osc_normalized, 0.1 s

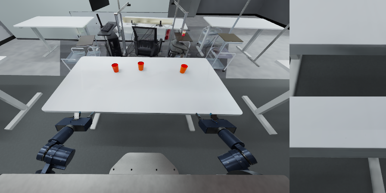R 476 -413 66, 86 0 -50, 0 -100 0, 92. L 486 406 60, 86 1 -50, 1 -100 -1, 92. Base. Head 0 52. Camera 153 0 675, 62 0 -78, 0 -100 1

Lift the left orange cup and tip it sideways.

[0.000, 0.000, 0.000, 0.000, 0.000, 0.000, -0.97, 0.000, 0.000, 0.000, 0.000, 0.000, 0.000, -0.99, 0.027, -0.001, 0.000, 0.000, 0.000]
